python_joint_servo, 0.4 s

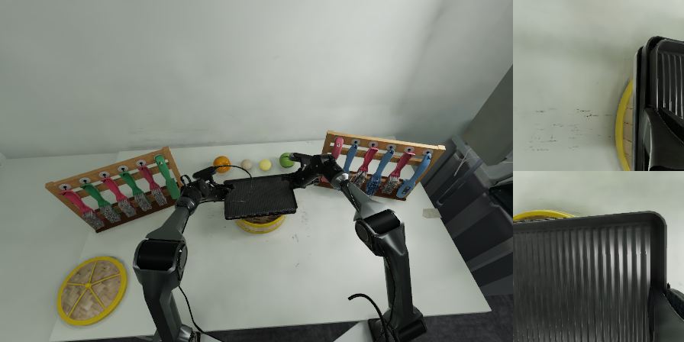R joints 18 130 -113 16 58 13, 494 -79 102, 25 33 -91, 4 -94 -33, 3. L joints -7 109 -79 -24 33 0, 475 187 104, 47 -29 -83, 7 -93 36, 3. Camera -71 74 926, 62 -2 -79, -6 -100 -2
right.servo_j([0.318, 2.271, -1.976, 0.278, 1.012, 0.220])
right.gripper.move(0.003)
left.servo_j([-0.123, 1.911, -1.379, -0.423, 0.584, 0.005])
left.gripper.move(0.003)

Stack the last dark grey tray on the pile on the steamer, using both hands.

right.servo_j([0.319, 2.270, -1.970, 0.279, 1.002, 0.221])
right.gripper.move(0.019)
left.servo_j([-0.126, 1.911, -1.377, -0.424, 0.580, 0.009])
left.gripper.move(0.019)
